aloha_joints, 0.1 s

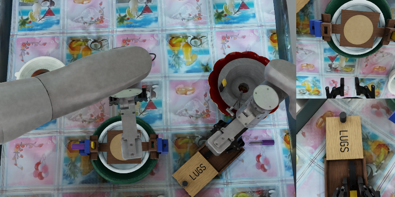R joints 86 47 -119 -87 24 -15 60, 328 -174 20, -31 36 -88, 76 65 0, 23. L joints -118 17 127 -92 -13 -19 -61, 418 62 153, 8 1 -100, -10 99 0, 23. Camera 130 21 1089, 30 -1 -95, -3 -100 0
[-2.067, 0.294, 2.214, -1.614, -0.229, -0.331, -1.063, 0.33, 1.496, 0.819, -2.081, -1.513, 0.419, -0.263, 1.040, 0.33]

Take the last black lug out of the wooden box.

[-2.067, 0.294, 2.214, -1.614, -0.229, -0.331, -1.063, 0.32, 1.494, 0.815, -2.079, -1.514, 0.418, -0.266, 1.035, 0.29]
